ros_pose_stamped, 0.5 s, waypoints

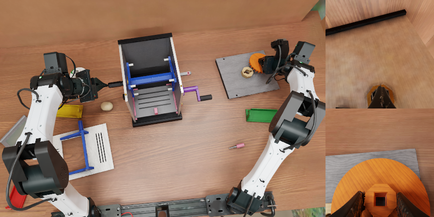R 544 -477 59, 67 18 -72, 8 -98 -16, 28. L 439 175 164, 31 -62 -72, 94 8 33, 0. Camera 54 -9 947, 34 -2 -94, -9 -100 -1
right_pose: {position: {x: 0.5439, y: -0.4772, z: 0.0594}, orientation: {x: -0.927, y: -0.007, z: -0.363, w: 0.092}}
right_gripper: {position: 0.0278}
left_pose: {position: {x: 0.4388, y: 0.1752, z: 0.1645}, orientation: {x: 0.670, y: 0.643, z: -0.110, w: 0.355}}
left_gripper: {position: 0.0000}

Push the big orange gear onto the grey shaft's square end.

right_pose: {position: {x: 0.5496, y: -0.4221, z: 0.1153}, orientation: {x: -0.922, y: 0.122, z: -0.305, w: 0.203}}
right_gripper: {position: 0.0000}
left_pose: {position: {x: 0.4386, y: 0.1751, z: 0.1645}, orientation: {x: 0.670, y: 0.643, z: -0.110, w: 0.355}}
